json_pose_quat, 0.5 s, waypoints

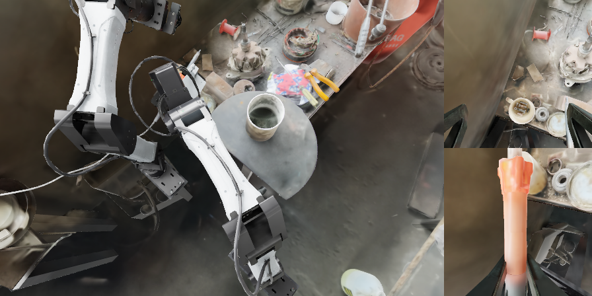R 162 282 203, 18 64 -75, 20 -77 -60, 18. L 294 419 309, 59 21 -78, 33 -94 0, 98. Camera 9 -56 849, 22 20 -96, 67 -74 0
{"right": {"position": [0.162, 0.282, 0.203], "rotation": [0.332, -0.934, -0.066, -0.117], "gripper": 0.018}, "left": {"position": [0.294, 0.419, 0.309], "rotation": [0.058, -0.930, -0.157, -0.326], "gripper": 0.098}}

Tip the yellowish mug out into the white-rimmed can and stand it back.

{"right": {"position": [0.130, 0.205, 0.245], "rotation": [0.311, -0.920, -0.197, -0.139], "gripper": 0.004}, "left": {"position": [0.270, 0.404, 0.227], "rotation": [0.058, -0.913, -0.153, -0.374]}}
